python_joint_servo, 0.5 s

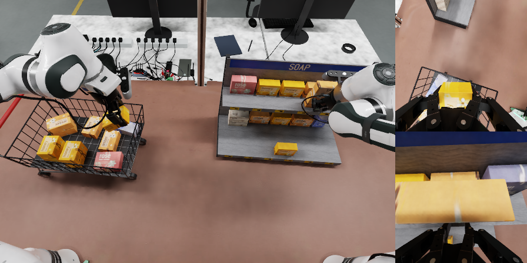R joints 12 -8 -7 -135 -10 151 17, 584 -483 282, 42 -5 -91, -8 -100 1, 35. L joints -16 -10 -7 -119 -12 113 58, 469 286 351, -2 -19 -98, -98 -21 6, 63. Camera -6 10 1011, 54 1 -84, 2 -100 0
right.servo_j([0.201, -0.144, -0.123, -2.361, -0.179, 2.636, 0.297])
right.gripper.move(0.035)
left.servo_j([-0.283, -0.166, -0.125, -2.076, -0.206, 1.972, 1.015])
left.gripper.move(0.063)

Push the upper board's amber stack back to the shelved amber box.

right.servo_j([0.207, -0.054, -0.136, -2.277, -0.126, 2.647, 0.241])
left.servo_j([-0.369, -0.192, -0.163, -2.124, -0.279, 2.106, 1.361])
left.gripper.move(0.023)
